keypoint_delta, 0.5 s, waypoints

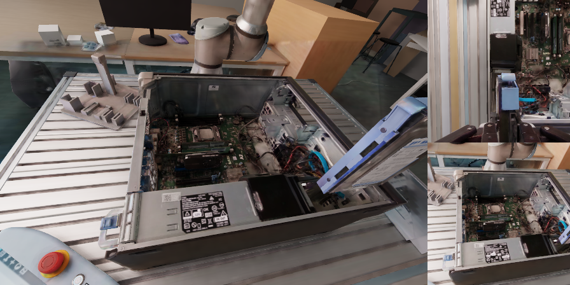R 245 75 133, 3 100 0, -19 0 98, 22. Camera 410, 10 75 66, 99 -13 0

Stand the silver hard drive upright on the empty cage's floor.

R500524500496500522504499480
